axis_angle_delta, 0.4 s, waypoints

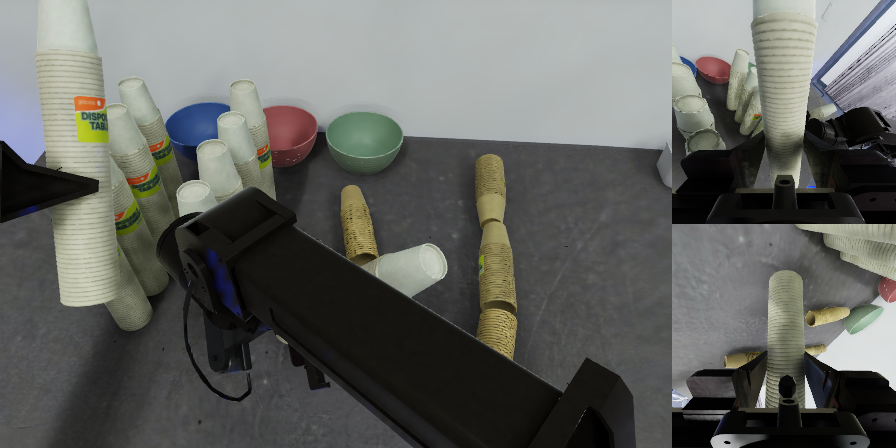R 373 -16 148, 50 -36 -79, 86 30 41, 46. L 365 216 320, 48 -75 -45, -57 -66 49, 46. Camera 72 -47 607, 68 7 -73, 10 -100 0

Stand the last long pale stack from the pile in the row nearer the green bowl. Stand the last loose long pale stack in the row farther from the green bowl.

right position: -3.5 7.2 -1.0; rotation: -0.55 -0.07 0.83 29.7; gripper: 3.6
left position: -3.3 4.0 -10.1; rotation: 0.16 -0.98 -0.11 25.5; gripper: 3.5
